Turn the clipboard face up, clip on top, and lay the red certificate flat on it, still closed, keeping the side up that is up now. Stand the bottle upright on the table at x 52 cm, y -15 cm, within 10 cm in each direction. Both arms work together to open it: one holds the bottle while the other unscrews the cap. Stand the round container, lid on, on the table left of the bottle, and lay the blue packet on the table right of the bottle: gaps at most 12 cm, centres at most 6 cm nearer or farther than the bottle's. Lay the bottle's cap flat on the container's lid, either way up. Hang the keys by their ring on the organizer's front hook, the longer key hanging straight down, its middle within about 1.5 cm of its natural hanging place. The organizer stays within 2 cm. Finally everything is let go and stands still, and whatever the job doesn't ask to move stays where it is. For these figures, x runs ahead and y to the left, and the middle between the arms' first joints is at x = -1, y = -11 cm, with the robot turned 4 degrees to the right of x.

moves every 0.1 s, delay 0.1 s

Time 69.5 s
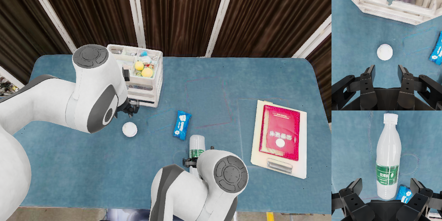C568 R528688274501598521400501501085e510560170 L458668311500600500600500506042e430549211

R499507501500502501500
R499508500
R498509500500502500500
R498508501500502500500
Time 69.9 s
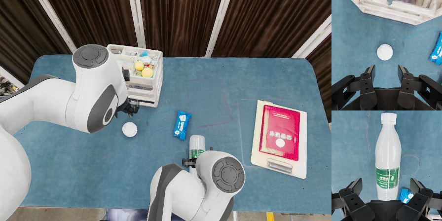C568 R528692274501598521400500504085e509560174 L458668311500600500600500506042e430549211

R498504501
hold
hold
hold
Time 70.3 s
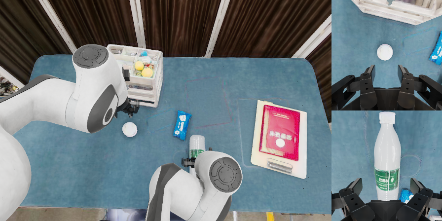C568 R528693274502598521400500506085e509559178 L458668311500600500600500506042e430549211

R499514503
R499527505
R499535508
R500532510
R499528507
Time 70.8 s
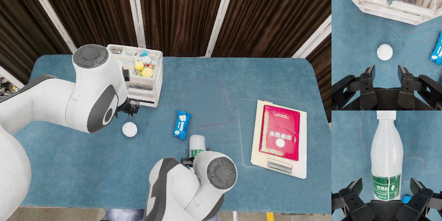C568 R528703276501598521400500506085e511559192 L458668311500600500600500506042e430549211

R498525504
R498518503500499500495
R499514503500499500495
R501506503500500500460e490509502
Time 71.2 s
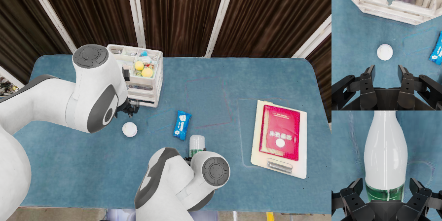C568 R527712278501598521400500505079e501566199 L458668311500600500600500506042e430549211

R500503501500500500460
R499501500500500500460
R499500499500500500460
R500500499500500500460
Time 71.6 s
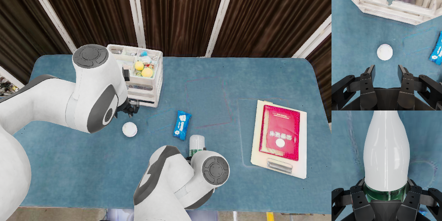C568 R527712278501598521400500505061e499568199 L458668311500600500600500506042e430549211

R500501499500500500460
R500501500500500500460
hold
hold
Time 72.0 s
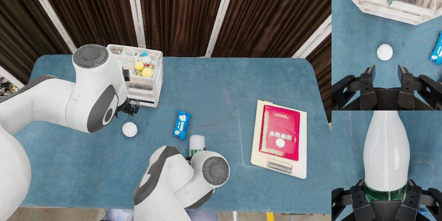C568 R527712278501598521400500505061e501567199 L458668311500600500600500506042e430549211

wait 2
R499485499499500501490
R498470499499501501490
R497461500499501502490
R491470498497505506490 L501495500500509500500
R487481496493510509490 L501489499500517500500
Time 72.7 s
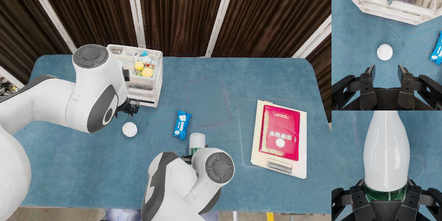C568 R526702277498598518401496509061e512558194 L459668311500600500600500500042e430548210

R481485496492512512490e510493485 L500484499500519500500
R479485497492512513490 L500484499500519500500
R481486497492511513490 L500487500500520501500
R481487497491511512490 L501487500500520501500
